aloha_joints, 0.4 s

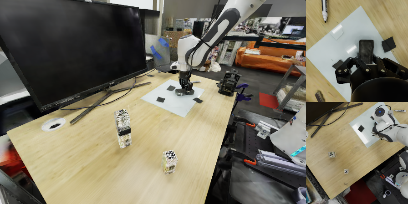R joints -14 28 0 -121 -17 143 -52, 526 -163 22, -14 -16 -98, -78 63 1, 49. Camera 316 594 424, 44 -71 -56, -83 -55 5
[-0.241, 0.486, -0.003, -2.116, -0.292, 2.500, -0.913, 0.56]

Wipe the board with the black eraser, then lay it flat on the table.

[-0.105, 0.451, 0.029, -2.164, -0.298, 2.483, -0.724, 0.11]
